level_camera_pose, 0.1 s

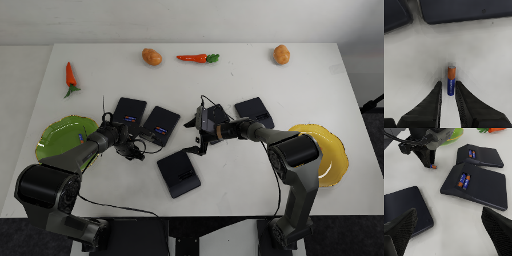R -17 797 314, -87 50 4, 6 1 100, 94. L -230 841 261, -1 100 -1, 86 0 -51, 17. Camera 857, 0 91 41, 100 0 0
R496699329413550504506501600094 L443710315499600499586500449017

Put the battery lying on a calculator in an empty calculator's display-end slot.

L442710315507599513586500449017
